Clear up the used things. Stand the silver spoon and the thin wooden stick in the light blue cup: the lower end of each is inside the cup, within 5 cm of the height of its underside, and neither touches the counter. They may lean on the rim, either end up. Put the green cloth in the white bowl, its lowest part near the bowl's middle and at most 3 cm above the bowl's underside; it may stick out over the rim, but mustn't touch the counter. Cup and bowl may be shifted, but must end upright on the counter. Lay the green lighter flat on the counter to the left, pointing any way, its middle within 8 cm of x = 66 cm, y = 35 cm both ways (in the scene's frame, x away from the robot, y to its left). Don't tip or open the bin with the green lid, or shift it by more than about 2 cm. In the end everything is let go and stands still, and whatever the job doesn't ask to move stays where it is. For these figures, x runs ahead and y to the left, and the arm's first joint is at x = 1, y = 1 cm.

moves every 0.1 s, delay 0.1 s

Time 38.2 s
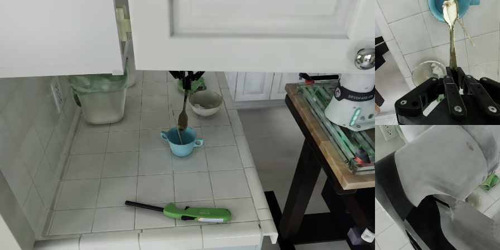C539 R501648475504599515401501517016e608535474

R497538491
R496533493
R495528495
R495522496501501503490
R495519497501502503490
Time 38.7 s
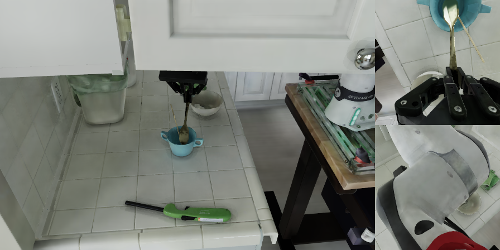C539 R501658472505599515401502516016e605538471

R496514498500502503490
R497510499500502502490
R497507500
R497506500
R497506500
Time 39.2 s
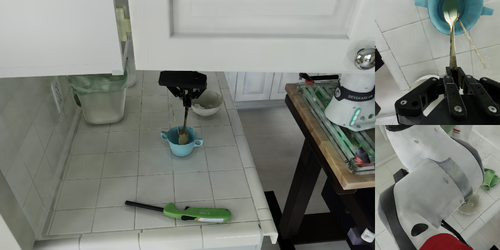C539 R501660471504599515401502516016e604539470

R497505500
R498505500
R499504500
R500503500
hold
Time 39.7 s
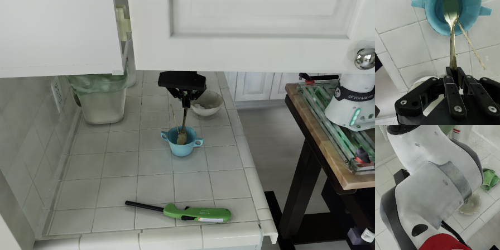C539 R500662471503599515401500517016e603539470

hold
hold
hold
R500499500500500500520
R500499500500500500520
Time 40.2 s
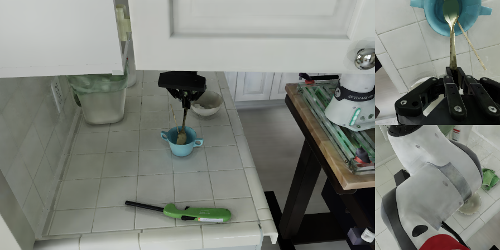C539 R500662471503599515402500517016e603540470

R500498500500500500520
R500498500500500500511
R500491499
R500484498
R500474505500499500500
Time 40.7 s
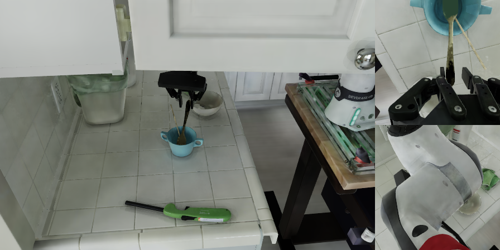C539 R500662471502599515402500518036e604539471

R501466512499498500500
R505477536499494499500
R508491558498491498500
R512507576497488497500
R514517584496487498500
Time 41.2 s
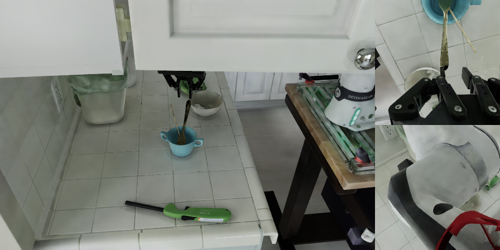C539 R499656479501599513401499515036e605537474

R514520582495487499500
R513520577494487499500
R512520574494486500500
R509520572494486500500
R507522572495486500500
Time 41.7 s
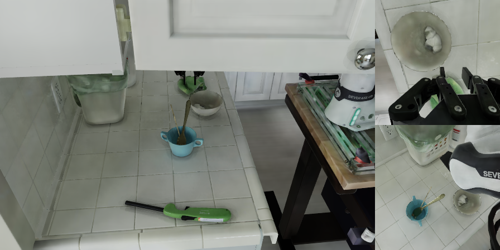C539 R503662511501600507400501502036e603537484

R506524571495486500500
R503524565496487500500
R501522559496488500500
R496517544497489500500
R493514533498491500500
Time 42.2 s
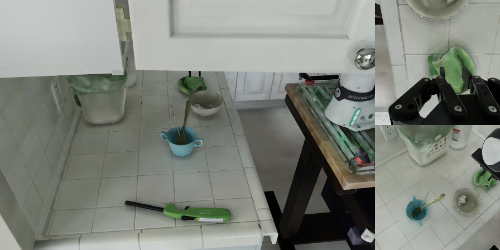C539 R508670539500600501401500490036e598540494

R492509517499493500500
R491506507499494500500
R492504501499495500500
R493503500499496500500
R494503501499497500500
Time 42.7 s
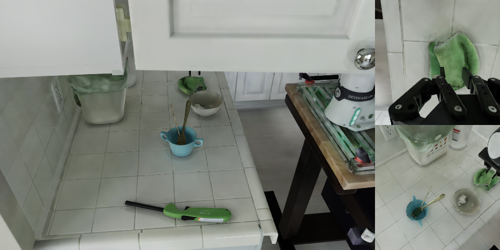C539 R508671543500600500401500486036e596542497

R495503502499497500500
R496503503
R498503502
R499501501
hold
